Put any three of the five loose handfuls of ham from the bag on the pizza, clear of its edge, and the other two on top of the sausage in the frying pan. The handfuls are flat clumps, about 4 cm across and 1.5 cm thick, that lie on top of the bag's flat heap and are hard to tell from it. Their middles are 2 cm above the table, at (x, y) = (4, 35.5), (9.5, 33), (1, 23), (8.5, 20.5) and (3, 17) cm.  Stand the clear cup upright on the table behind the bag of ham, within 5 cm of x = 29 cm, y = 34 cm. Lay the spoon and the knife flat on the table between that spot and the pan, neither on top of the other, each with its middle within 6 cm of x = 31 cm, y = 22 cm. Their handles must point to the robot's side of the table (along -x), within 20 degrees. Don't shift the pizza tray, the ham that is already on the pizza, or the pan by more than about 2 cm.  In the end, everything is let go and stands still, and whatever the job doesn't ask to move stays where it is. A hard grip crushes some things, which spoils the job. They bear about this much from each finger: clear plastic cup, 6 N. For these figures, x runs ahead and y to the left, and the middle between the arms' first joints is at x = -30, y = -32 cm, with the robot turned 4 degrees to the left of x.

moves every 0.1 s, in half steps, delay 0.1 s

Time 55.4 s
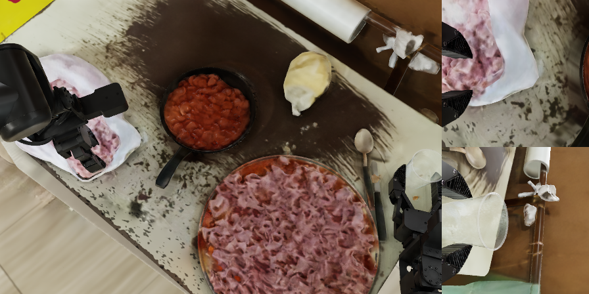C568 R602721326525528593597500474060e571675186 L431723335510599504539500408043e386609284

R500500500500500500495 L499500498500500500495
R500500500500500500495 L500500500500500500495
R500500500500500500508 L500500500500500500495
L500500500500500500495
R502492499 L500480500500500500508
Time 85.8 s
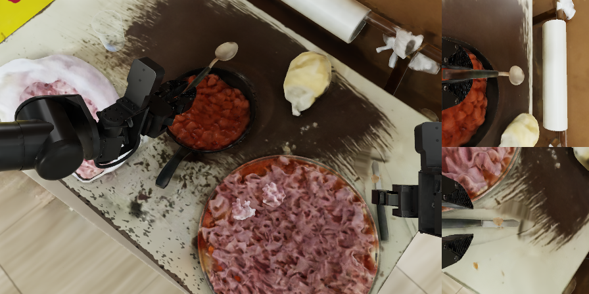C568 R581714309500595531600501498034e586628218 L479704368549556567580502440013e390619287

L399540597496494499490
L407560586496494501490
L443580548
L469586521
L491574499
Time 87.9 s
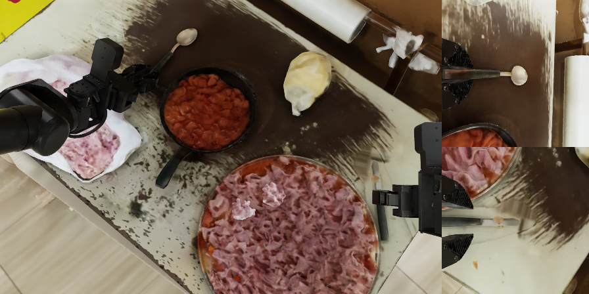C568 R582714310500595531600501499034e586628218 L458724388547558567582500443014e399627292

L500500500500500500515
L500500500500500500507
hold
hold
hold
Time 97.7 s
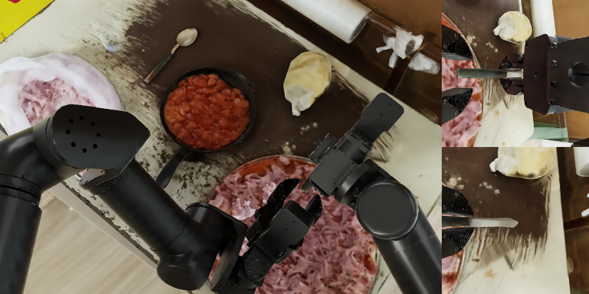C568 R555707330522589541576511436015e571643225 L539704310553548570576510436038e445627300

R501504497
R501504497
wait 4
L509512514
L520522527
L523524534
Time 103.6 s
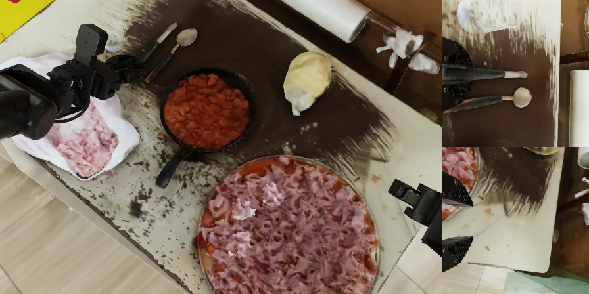C568 R584695306510589545590511457041e598632199 L449724394544562565582501443016e401626293

L502502499500500500515
L501502497500500500513
L501500497500500500506
hold
hold
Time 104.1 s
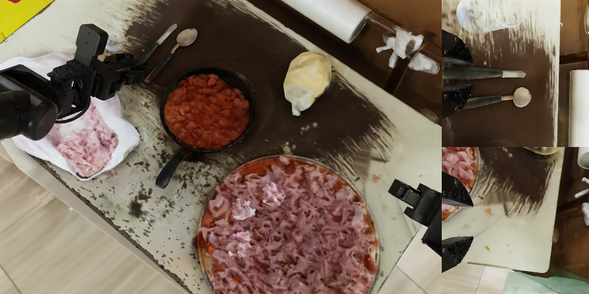C568 R584695306510589545590511457041e598632199 L449724394545562565582501443029e400625293

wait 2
L493480492
L488460483498500501500
L467440454488504508523
L455432427479508518522
L440434409471508525517
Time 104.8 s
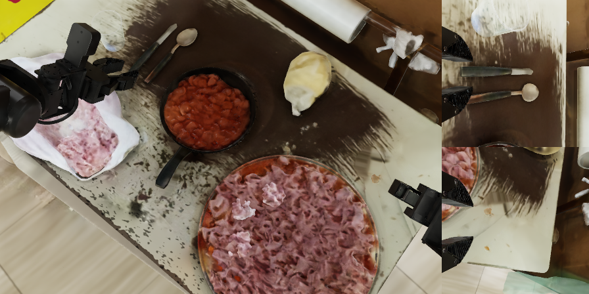C568 R584695306510589545590511457041e598632199 L443718384541570558580502441040e391619288

L472454444481506513506
L470456439478508516500
L439468394463514532500
L429458383459514534500
L438466390464514530500
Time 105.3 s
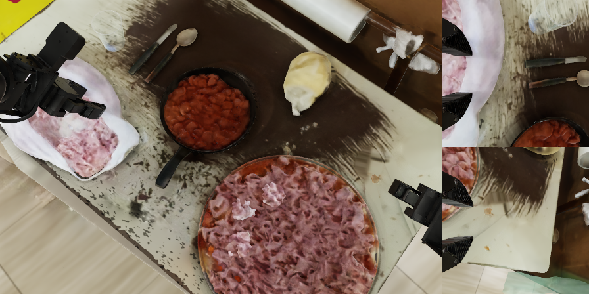C568 R584695306510589545590511457041e598632199 L427710359524592530574502433051e379614277

L437482393468512528500
L457500422479508518500
L478512455490504508500
L491510480
L498504494
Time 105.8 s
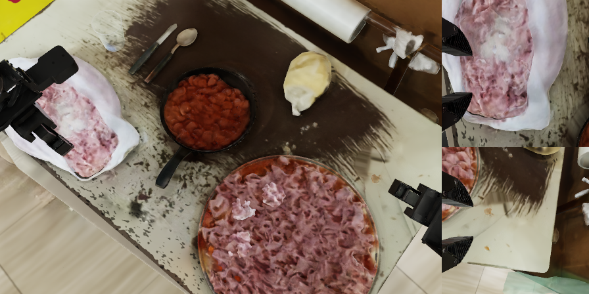C568 R584695306510589545590511457041e598632199 L415709338508599508568500427051e376615275

hold
hold
L500516506
L499534509
L498556507
L498568507
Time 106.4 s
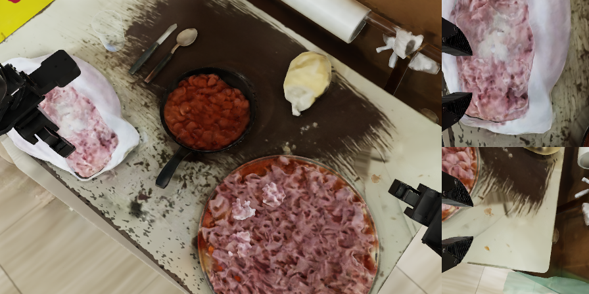C568 R584695306510589545590511457041e598632199 L415714339509599508568500427051e377615276

L497556503
L496540501
L499518503500500500460
L496506501500500500460
L500502500500498500460
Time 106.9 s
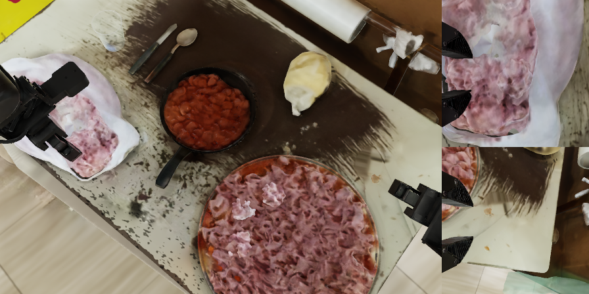C568 R584695306510589545590511457041e598632199 L415724341508599508568500426040e381614279

L499502498500498500463
L499502498498500501463
L500502500498500501463
hold
hold
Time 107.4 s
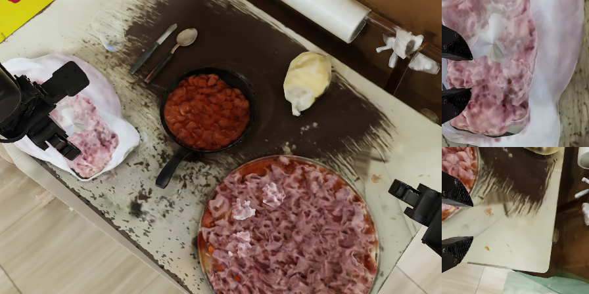C568 R584695306510589545590511457041e598632199 L415724341508599508568500427037e381613280

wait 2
L501480502
L500460506
L524444519
L545440526
L588446533
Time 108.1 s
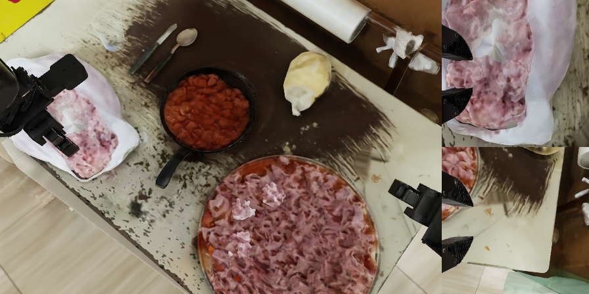C568 R584695306510589545590511457041e598632199 L417717341508600506569499427037e383612281

L619456536
L637468539502500499490
L637478534
L638484532
L642488530503500501490
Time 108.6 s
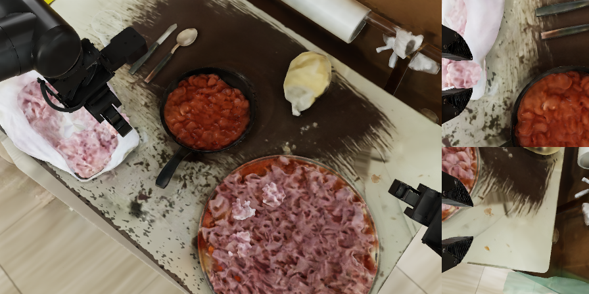C568 R584695306510589545590511457041e598632199 L448709348508599507569499428037e404603294

L642496530
L644500530502498499490
L642508528
L641514527
L610528518
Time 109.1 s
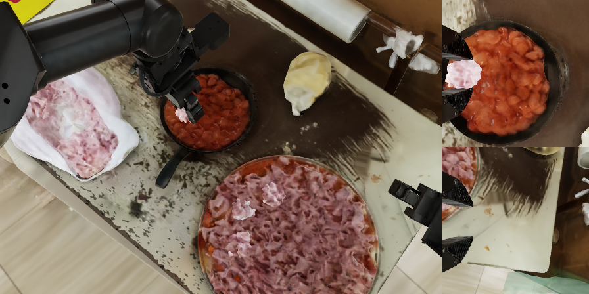C568 R584695306510589545590511457041e598632199 L484709355508599508570500429037e436605301

L579538512
L531544508
L509542501
L499524503
L504506501
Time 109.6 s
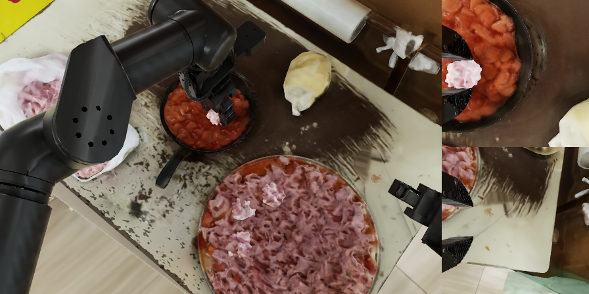C568 R584695306510589545590511457041e598632199 L496718357508599508571500429037e455614300

L507496502
L507496502
L507496502
L506496500
hold
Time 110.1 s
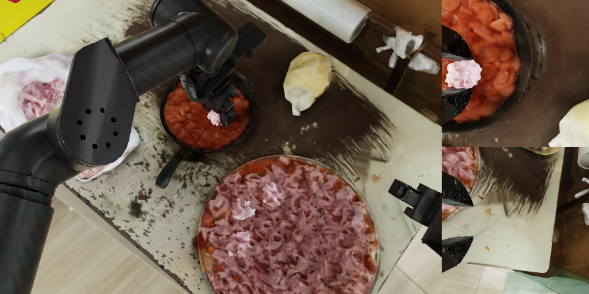C568 R584695306510589545590511457041e598632199 L497719358508599508570500429037e455615299

hold
hold
hold
L501498502500498500517
L500500500500498500517
L500502500500500500515
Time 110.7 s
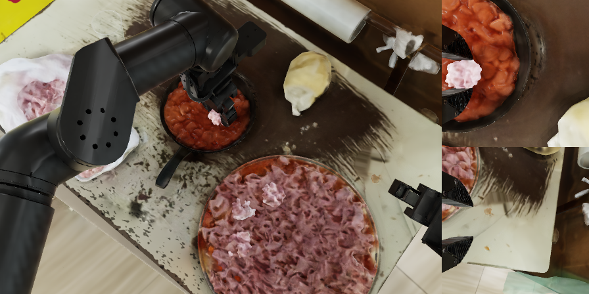C568 R584695306510589545590511457041e598632199 L497718358508599508571500429042e456615299

L499502498498500501507
hold
hold
hold
hold
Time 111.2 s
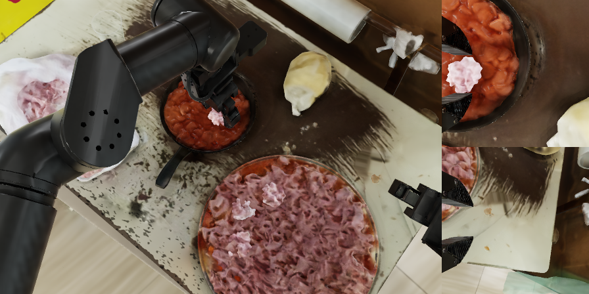C568 R584695306510589545590511457041e598632199 L497718358508599508571500429053e455614299

L499480498
L500458500
L477444502501502497500
L451444498
L406454493501504497500
L383464486499506498500
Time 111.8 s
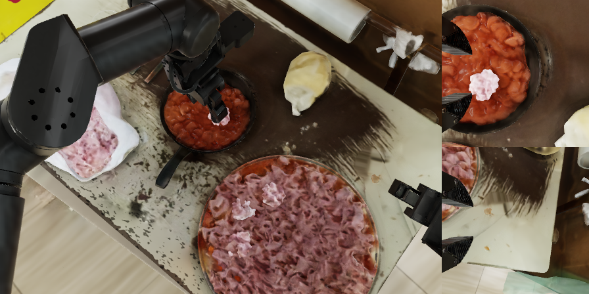C568 R584695306510589545590511457041e598632199 L488709357507599508570500429053e444607301

L361476485499506498500
L361484485499508498500
L363492485499506498500
L363496485502506499500
L368504485502506499500e387518455
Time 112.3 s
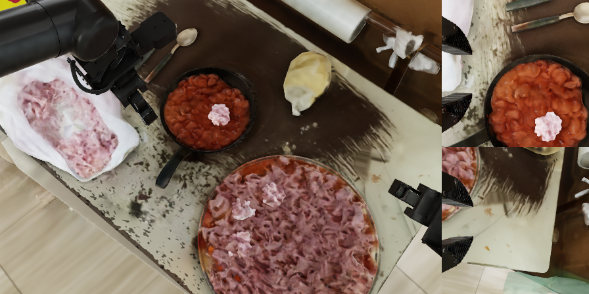C568 R584695306510589545590511457041e598632199 L453705353508599508565500424053e411601297

L374512485499504498500e400528452
L416518490
L449522495
L483510500
L496502499
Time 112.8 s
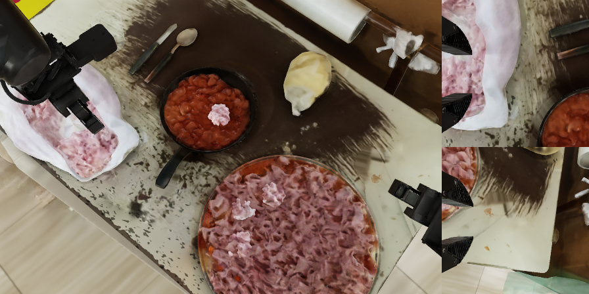C568 R584695306510589545590511457041e598632199 L429710351508599507564500423053e393605289

L505496502
L503496503
L503496503
L503496503
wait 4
L501518502500504500500
L501534502500506500500
L497558497499506503500
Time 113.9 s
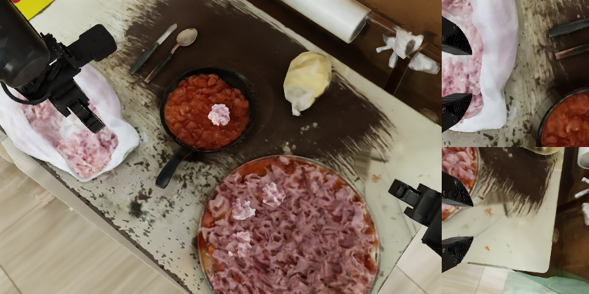C568 R584695306510589545590511457041e598632199 L430711352510599508562500422053e393606289

L497570499
L497560497
L494544496
L497522497498500501460
L497510497498500501460
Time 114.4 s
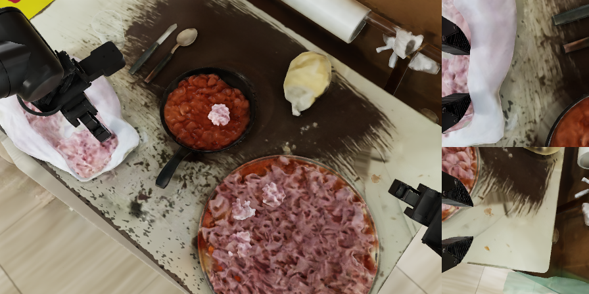C568 R584695306510589545590511457041e598632199 L430723352509599507560500420049e397609292

L497504497500500500460
L497504497500500500463
L497502497500500500463
L497502497501500502463
L497502497
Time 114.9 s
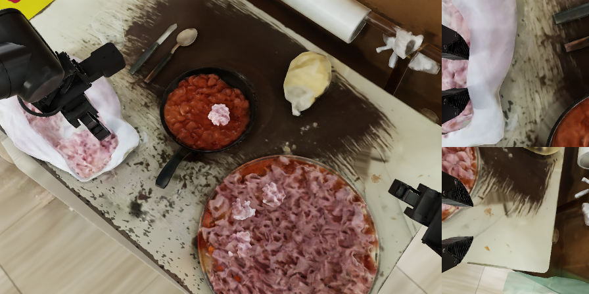C568 R584695306510589545590511457041e598632199 L430723352510599507560500420037e397609292

L497502497
L497502499
L497502499
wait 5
L492482494
L487464492
L497440499
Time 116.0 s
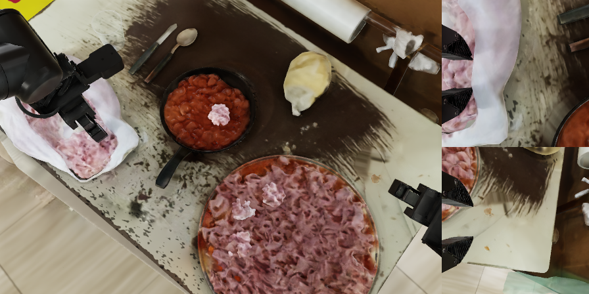C568 R584695306510589545590511457041e598632199 L428722350508599507561501420037e396609291

L510424505
L547422513502498495490
L581424520502494495490
L620446532503494497490
L634470537504492499490
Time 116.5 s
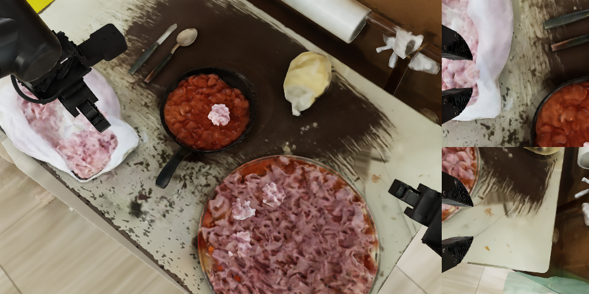C568 R584695306510589545590511457041e598632199 L437707351509599506564499423037e398604292

L638498532502492499490
L634512531502492499490
L630528532502492499490
L628534531502494499490
L593538524
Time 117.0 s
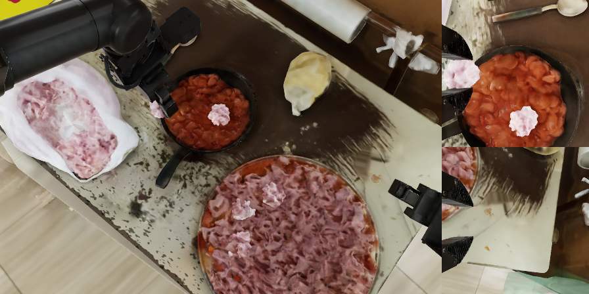C568 R584695306510589545590511457041e598632199 L470709358507599507569500428037e427605301

L565538515501496497490
L527538512
L515534505
L506518504
L508502504
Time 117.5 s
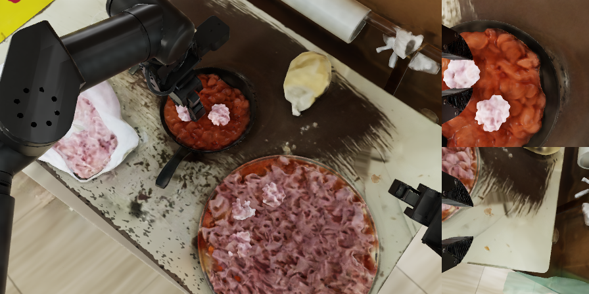C568 R584695306510589545590511457041e598632199 L480718360507599508571500430037e441612302

L510496505
L508496506
L508496504
L508496504
L508496504
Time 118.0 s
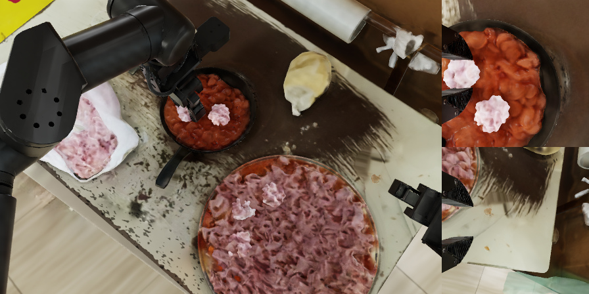C568 R584695306510589545590511457041e598632199 L480719360507599508571500430037e442613302

L505496502
L504498501
hold
hold
hold
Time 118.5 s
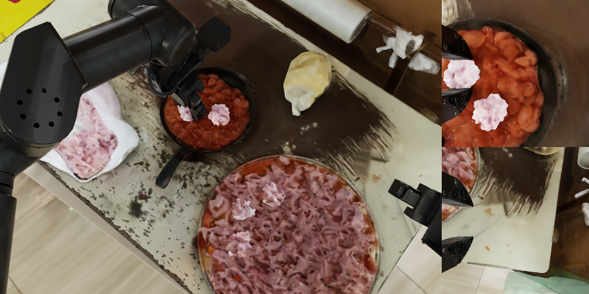C568 R584695306510589545590511457041e598632199 L481719361508599508571500429037e442613302

L500498500500500500517
L500500500500500500517
L500500500500500500515
L500500500500500500507
hold
hold
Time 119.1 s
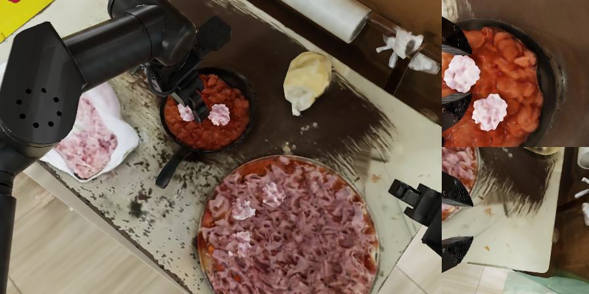C568 R584695306510589545590511457041e598632199 L481718361508599508571500429053e442612302

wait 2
L500478500
L500458500
L494414500
L484384497
L480368498
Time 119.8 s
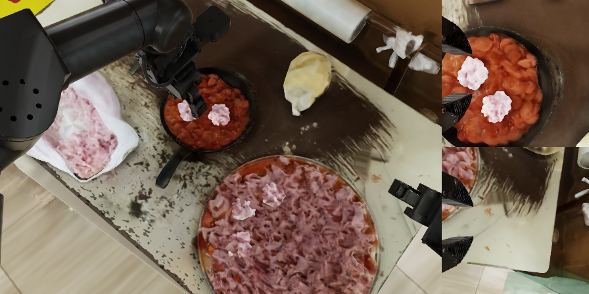C568 R584695306510589545590511457041e598632199 L480707360508599508571500430053e439606302

L479370495
L483402495
L489432498
L494468496
L498488501
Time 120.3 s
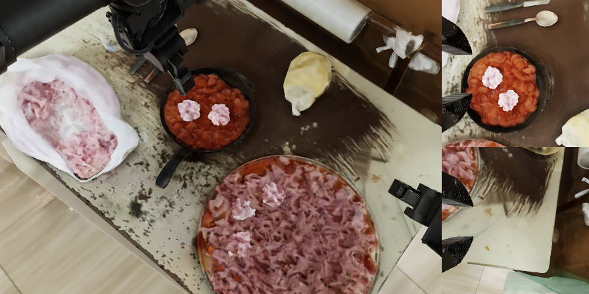C568 R584695306510589545590511457041e598632199 L476683359508599508571500430053e432593299

hold
hold
hold
hold
hold
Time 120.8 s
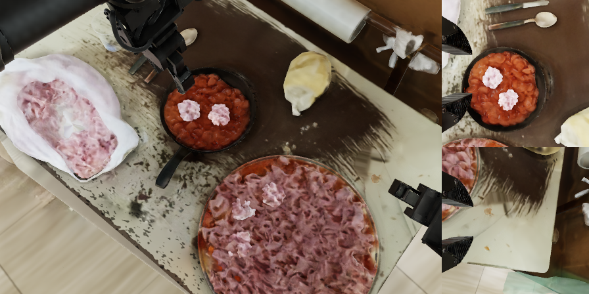C568 R584695306510589545590511457041e598632199 L476682359508599508571500429053e431593299

hold
hold
hold
hold
hold
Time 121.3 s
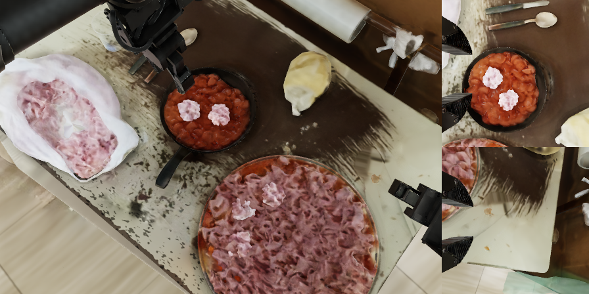C568 R584695306510589545590511457041e598632199 L475682359508599508571500429053e431593299

hold
hold
hold
hold
hold
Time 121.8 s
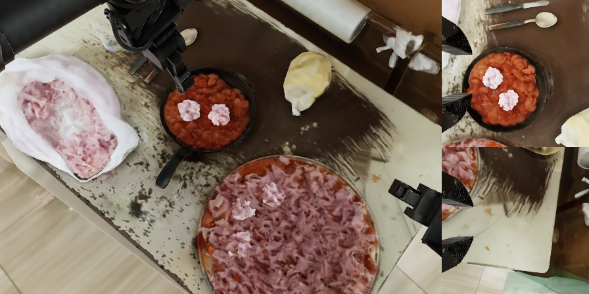C568 R584695306510589545590511457041e598632199 L475682359508599508571500429053e431593299

done
